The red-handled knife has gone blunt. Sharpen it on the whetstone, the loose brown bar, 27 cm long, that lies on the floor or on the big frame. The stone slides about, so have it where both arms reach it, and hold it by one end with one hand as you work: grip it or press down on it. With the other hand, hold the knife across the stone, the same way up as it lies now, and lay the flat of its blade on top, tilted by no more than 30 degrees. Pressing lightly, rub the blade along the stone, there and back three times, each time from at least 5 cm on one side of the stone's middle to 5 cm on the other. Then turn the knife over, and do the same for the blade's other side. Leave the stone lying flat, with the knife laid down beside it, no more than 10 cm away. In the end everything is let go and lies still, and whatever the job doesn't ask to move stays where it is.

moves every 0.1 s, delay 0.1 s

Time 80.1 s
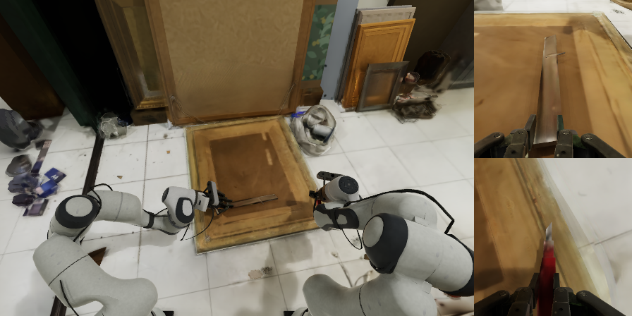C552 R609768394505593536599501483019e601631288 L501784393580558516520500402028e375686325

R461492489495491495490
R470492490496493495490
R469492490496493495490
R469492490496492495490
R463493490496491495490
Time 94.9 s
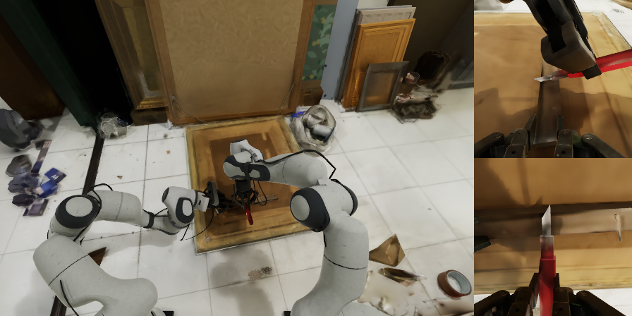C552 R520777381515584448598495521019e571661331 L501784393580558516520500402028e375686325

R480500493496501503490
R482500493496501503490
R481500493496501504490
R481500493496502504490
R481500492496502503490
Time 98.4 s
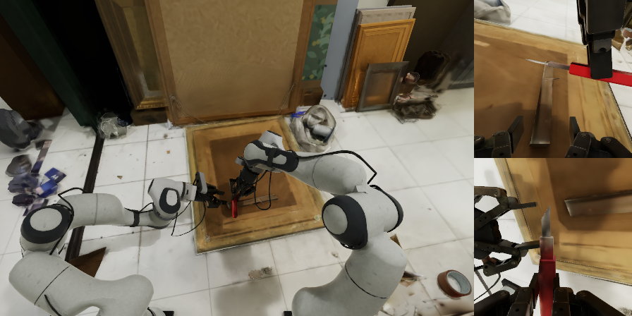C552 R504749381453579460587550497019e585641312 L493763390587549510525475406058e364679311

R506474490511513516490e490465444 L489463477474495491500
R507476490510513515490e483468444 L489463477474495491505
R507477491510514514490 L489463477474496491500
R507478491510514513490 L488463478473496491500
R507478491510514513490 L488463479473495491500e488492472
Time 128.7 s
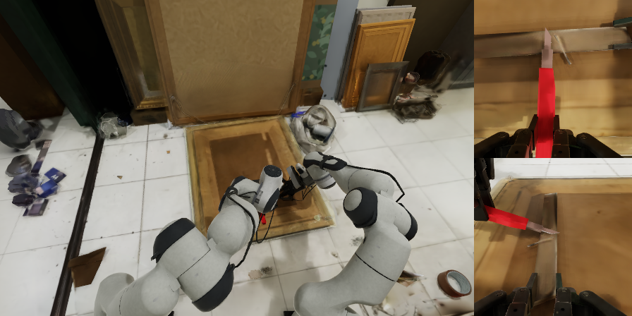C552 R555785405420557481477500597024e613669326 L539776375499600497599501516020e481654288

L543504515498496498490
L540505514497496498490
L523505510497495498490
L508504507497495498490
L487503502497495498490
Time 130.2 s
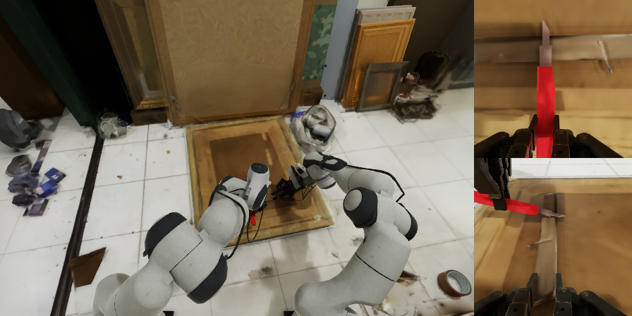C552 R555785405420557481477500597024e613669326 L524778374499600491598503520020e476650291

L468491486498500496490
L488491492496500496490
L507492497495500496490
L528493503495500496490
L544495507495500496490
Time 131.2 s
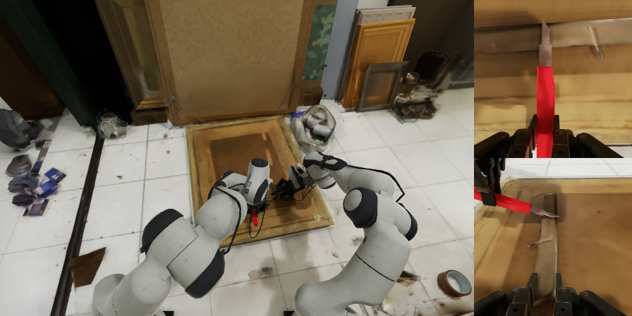C552 R555785405420557481477500597024e613669326 L530775372501599483599501516020e475651293

L547507516498496498490
L549505517497495498490
L548503516497495497490e509535527
L547503515497495497490e507535527
L542504515497495497490
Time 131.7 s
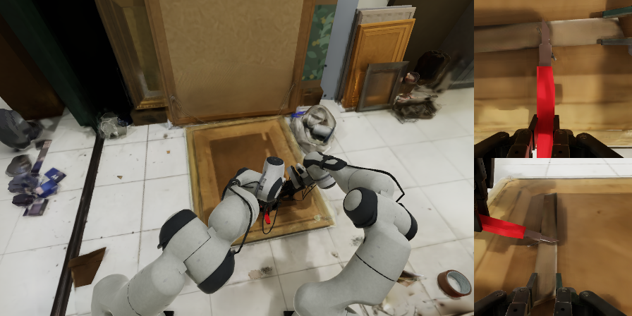C552 R555785405420557481477500597024e613669326 L545776375501598482599502516020e481661298

L522503512497495498490
L505502509497496499490
L485501503497496499490
L471499497497496498490
L459497492497497498490
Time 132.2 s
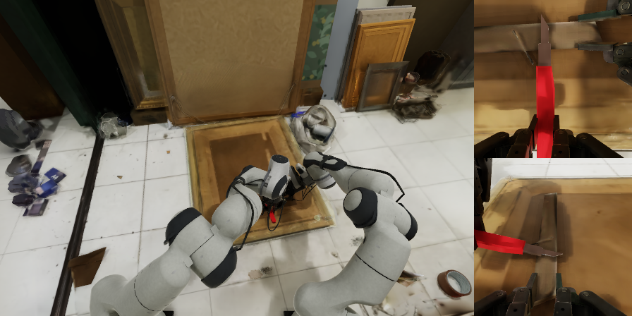C552 R555785405420557481477500597024e613669326 L549778377502598480598502518020e482665301

L451494488497498497490
L455491486498498497490
L454490483498498497490
L454490482499498496490
L459490484499499496490
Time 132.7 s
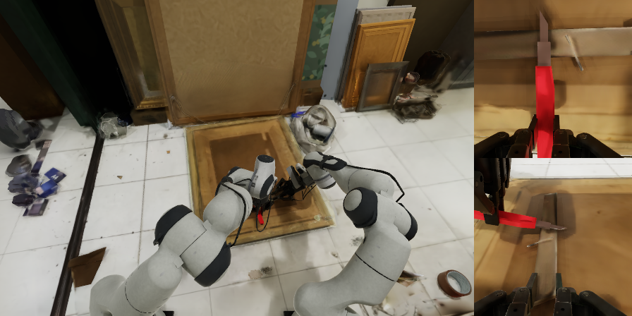C552 R555785405420557481477500597024e613669326 L534779376501597477598503519020e477658300

L458491484499499497490
L457490484499499497490
L462491486499499497490e471471495
L468491488498499496490
L488492492497500496490
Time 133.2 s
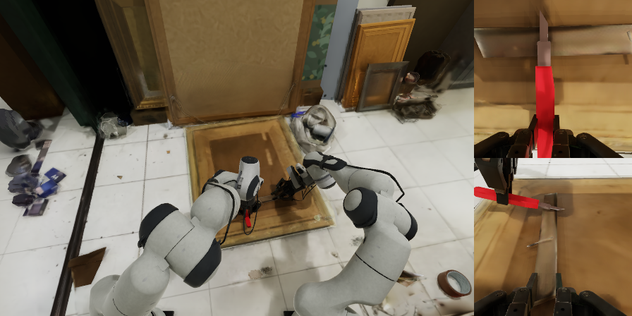C552 R555785405420557481477500597024e613669326 L518779372502597475598503520020e471651298

L508492497496500496490
L530493502496500496490
L545494505495500496490
L548497510495499497490
L552501516496498498490
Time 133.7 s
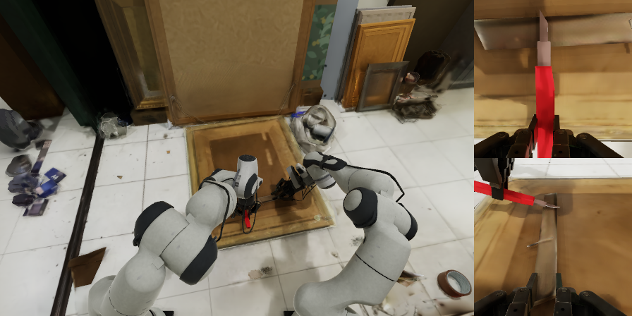C552 R555785405420557481477500597024e613669326 L521776370504596471598501518020e470650299

L554505519497496498490
L557506520497496498490
L546505516497496498490
L544504516497496498490
L540503515497495497490
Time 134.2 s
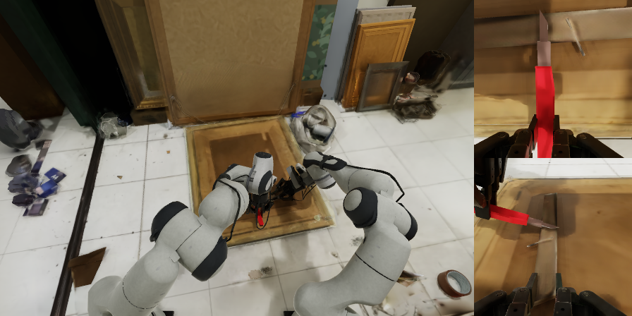C552 R555785405420557481477500597024e613669326 L536777373503595469599502516020e476659303

L539501514497495497490
L536501513497495497490
L532500511497495497490
L525500510497495497490
L522500509497495497490
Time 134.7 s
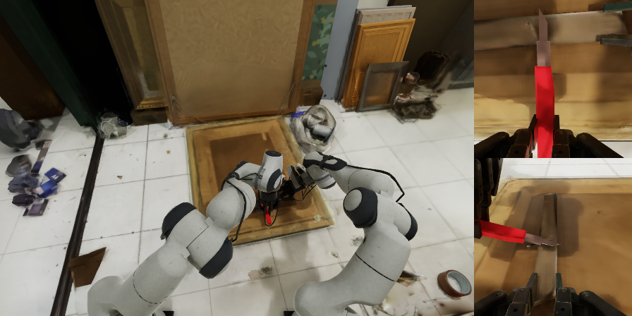C552 R555785405420557481477500597024e613669326 L545778375502595468599503515020e479667307

L520499508497494496490
L520499508497494496490
L521498507497494496490
L521498507497495496490
L520498507497495497490
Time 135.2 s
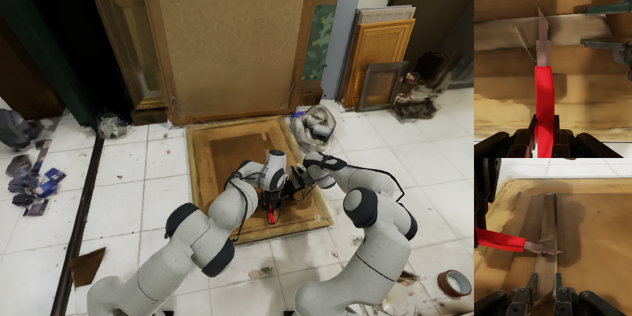C552 R555785405420557481477500597024e613669326 L549778376502595468599503516020e480671308

L517499507497495497490
L514499507497494497490
L512499506497494496490
L510498505497494496490
L510497504497495496490
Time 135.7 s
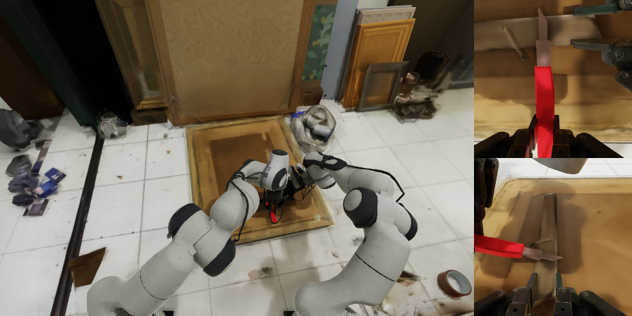C552 R555785405420557481477500597024e613669326 L551778377502595468599503516020e481674309

L510497504497495496490
L508498504498496497490
L505499504498497498490
L503500502
L502500500
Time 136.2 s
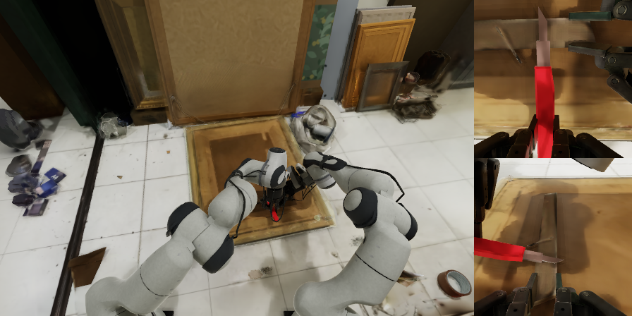C552 R555785405420557481477500597024e613669326 L553778378507594466598500520019e480676311

hold
hold
hold
hold
hold
R500500501500500500525 L499496499
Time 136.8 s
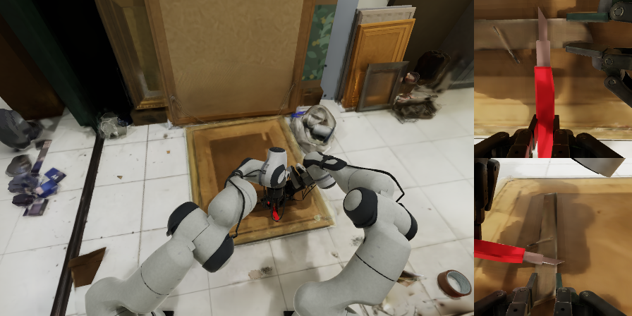C552 R555785405420557481477500597024e613669326 L554778378507593465598500520019e480677312

R500500501500500500525 L499492499
R500500501500500500533 L498486501501498501490
R500500501500500500524 L497480504501495502490
R502497501500500500511 L493481509502488503490
R504494502 L488482514503483503490
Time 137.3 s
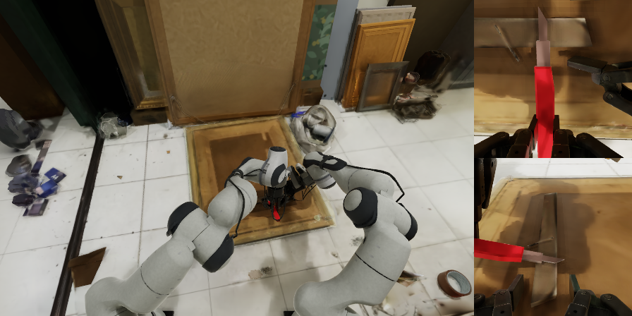C552 R555785405420557481477500597057e614669326 L555776379508594465597501523019e480677312

R510485503 L484487518503478504490
R515477504 L483492520504475504490
R524468505 L482496518504475504490
R531461505 L482498516504475504490
R528465503 L484497511503481503490
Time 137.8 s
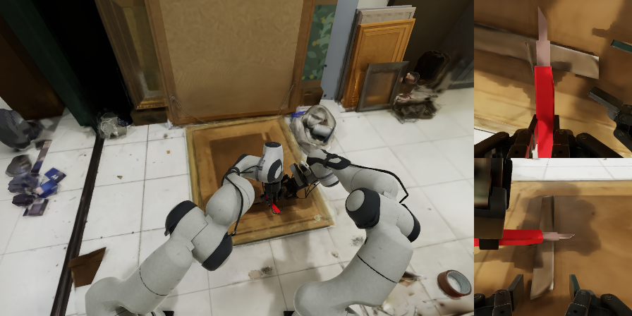C552 R558782406420557482478500598057e614668325 L552774386511595470589504546019e479675313

R530466503500498500508 L485496509503482503490
R531468503499498500508 L486495509503482503490
R531469504499498500507 L486495509504482503490
R534468506 L485496511504480503490
R537468507 L483496513504478504490
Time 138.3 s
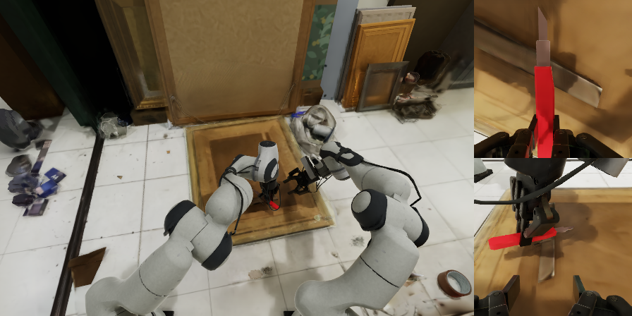C552 R571769409420557482478500598066e617665322 L549775392513596476574507567019e478674312

R529474505 L484495510503482503490
R523479503499499499505 L483495512504480503490
R517484502499498499505 L483496514504478503490
R510489500499498499505 L481497516504475504490
R505493499 L480497516504473505490
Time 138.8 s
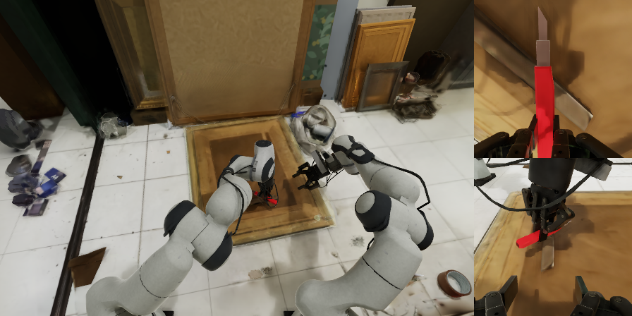C552 R581761411419557483479500598071e619665320 L546776398515597482554507584019e478674312

R502496498 L480497517505473505490
R501497497 L480498519505472505490
R501497497 L480499519505473505490e500491494
R501497497 L480500520505473505490
R501498498 L479502521505473505490
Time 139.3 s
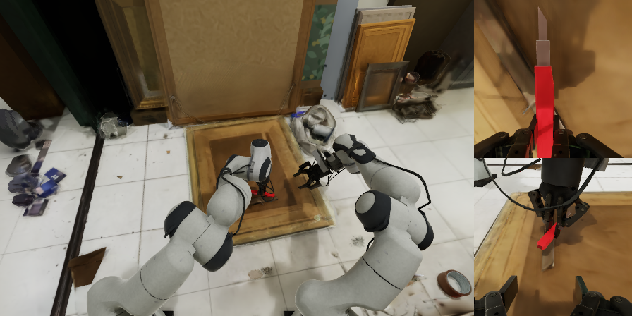C552 R582760411419556482478500598071e619665320 L542777404514599490522507597019e479673311

L477502523505473506490
L477506523505475507490
L478509522506476507490
L483514518505483506490
L488516515505488505490
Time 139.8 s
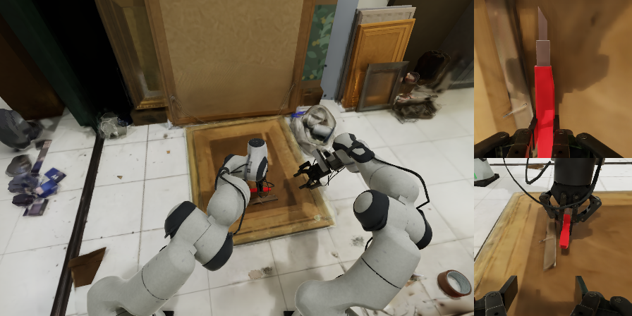C552 R582760411420557481477501597071e618665321 L537778411511599496489505599019e479675312

L491516512505493504490
L492511512505495503490
L493509510504497503490
L494506509504499502490
L495506509504499502490
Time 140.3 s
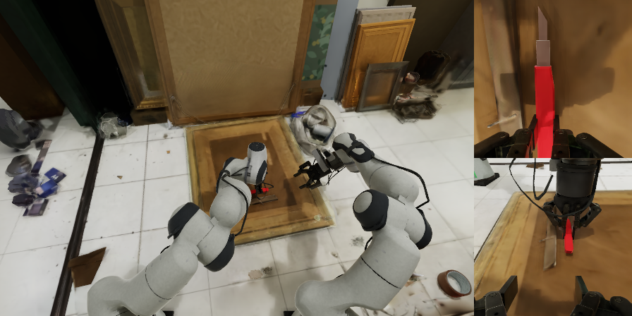C552 R582760411420557481477501597071e618665321 L536784412509600498480504598019e480678312

L495506509504499501490
L495506509503499501490
L496505509503500501490
L496503509503500501490
L496501509503500501490
